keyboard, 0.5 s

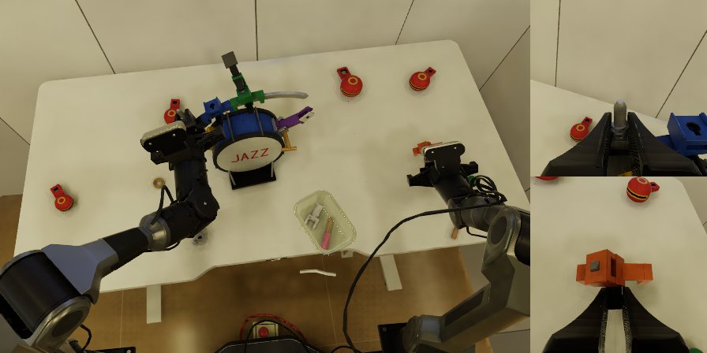R 387 814 429, 4 60 80, 96 -23 12, 13. L -162 641 432, -19 16 97, 93 -28 23, 14. Camera 868, 0 90 43, 100 1 0

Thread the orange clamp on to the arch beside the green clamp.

R> d2 r16 s10 k11 e13 j7 x12 L> x14
